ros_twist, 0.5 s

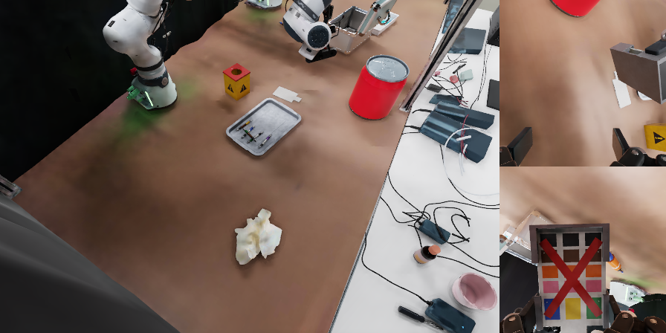R 504 -1 217, -27 84 -47, -82 -46 -35, 77. L 468 142 180, 19 -64 -74, -27 -76 59, 87. Camera 841 -1129 868, -29 48 -83, 86 52 0

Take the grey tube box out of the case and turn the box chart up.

right_twist: {linear: {x: -0.011, y: 0.005, z: -0.055}, angular: {x: -0.13, y: -0.67, z: 0.38}}
right_gripper: {position: 0.037}
left_twist: {linear: {x: 0.013, y: 0.066, z: -0.063}, angular: {x: 0.63, y: 0.30, z: 0.19}}
left_gripper: {position: 0.088}
